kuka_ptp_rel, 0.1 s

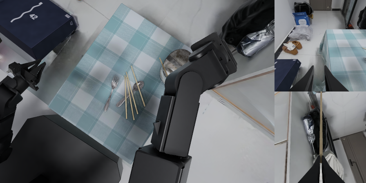R joints -108 18 113 -39 55 44 -44, 735 -281 407, 64 -16 -75, 43 89 17, 3. L joints 3 -5 2 120 6 -1 -54, 443 220 174, 93 -2 -36, -3 -100 0, 19. Camera 486 -180 936, 8 5 -100, 53 -85 0

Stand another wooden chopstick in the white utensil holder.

R: GRIP(0.0)
L: GRIP(19.5)
